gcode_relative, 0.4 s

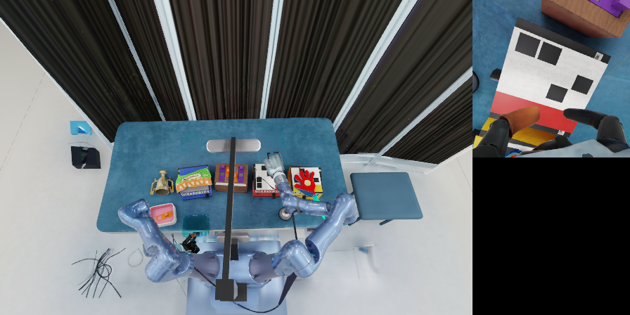R 457 -183 186, 8 3 -100, 94 34 8, 25, tips 3 102 110, -8 124 134, -13 79 74, -29 84 66, -47 88 59. L 178 210 7, 90 -41 -18, -20 -2 -98, 6, tips -4 106 103, 14 117 131, 23 76 91, 36 81 75, 55 88 71. Camera -86 -26 1383, 46 1 -89, -1 -100 -2

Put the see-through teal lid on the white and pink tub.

T1 G91 G1 X0.0 Y0.0 Z0.0 A0.0 B0.0 C0.0 S30.6
T2 G91 G1 X1.9 Y4.4 Z42.0 A-2.3 B-1.9 C-1.3 S0.0
T2 M100 (thumb) -1.0 1.2 -4.7
